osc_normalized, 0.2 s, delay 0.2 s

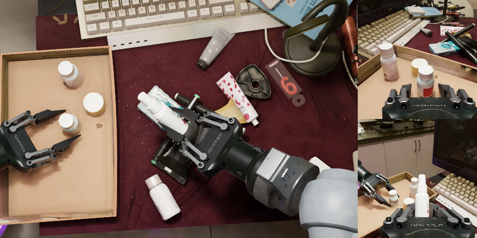R 403 14 158, 55 70 -46, 79 -61 1, 27. L 427 194 23, 41 -76 -50, -88 -47 0, 51. Camera 249 7 1000, 18 -1 -98, -6 -100 0

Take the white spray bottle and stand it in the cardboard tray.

[0.000, 0.000, 0.000, 0.000, 0.000, 0.000, 1.00, -0.059, 0.112, 0.099, 0.000, -0.003, -0.001, -0.03]
